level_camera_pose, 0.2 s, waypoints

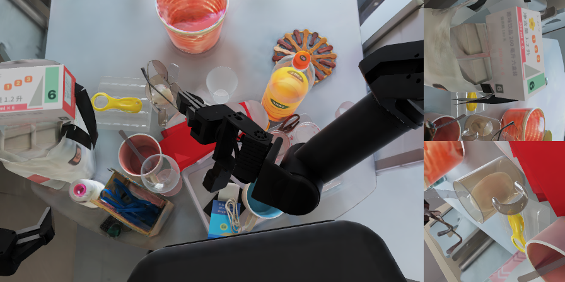R -58 731 264, -62 43 66, -76 -55 -35, 5. L -326 641 46, 9 60 80, 99 0 -11, 107. Camera 898, 0 97 23, 100 0 0
R486683316438543566424445465005 L418660261509560580599500489107

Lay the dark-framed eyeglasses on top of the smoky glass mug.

R484684317438543566424444466000
